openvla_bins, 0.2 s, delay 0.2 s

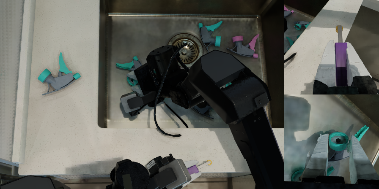R -24 -38 1061, -56 -9 82, -36 -87 -34, 31. L 104 157 779, 83 -26 49, 44 85 -29, 16. Camera 1063, 5 -25 -97

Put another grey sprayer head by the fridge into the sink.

128 127 128 128 128 128 37 128 128 128 128 128 128 0
